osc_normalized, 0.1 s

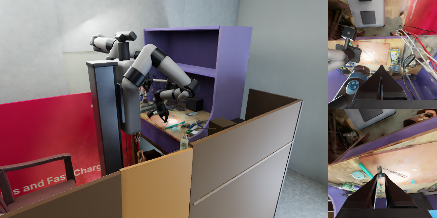R 288 35 42, 27 -9 -96, 35 94 1, 17. L 244 196 231, 12 -1 -99, 4 100 0, 0. Camera -506 -1025 613, 56 76 -34, 81 -59 0

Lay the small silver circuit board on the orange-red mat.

[0.004, 0.079, -0.010, -0.003, 0.004, -0.001, 1.00, 0.000, 0.000, 0.000, 0.000, 0.000, 0.000, 1.00]
